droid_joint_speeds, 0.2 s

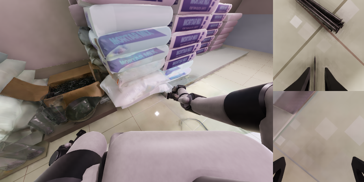R joints -30 -1 28 -40 -10 49 -4, 590 -329 81, 33 -11 -94, -30 -95 0, 89. L joints 53 23 49 -121 -25 31 -70, 175 472 39, 23 -7 -97, -30 -95 0, 19. Torso joints 19. Base. Camera 66 61 738, 71 0 -71, 0 -100 -1

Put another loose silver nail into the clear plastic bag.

[0.00, 0.00, 0.00, 0.00, 0.00, 0.00, 0.00, 0.01, -0.03, 0.00, -0.06, 0.07, -0.02, -0.01, 0.00, 0.78, 0.000, 0.000, 0.000, 0.00]
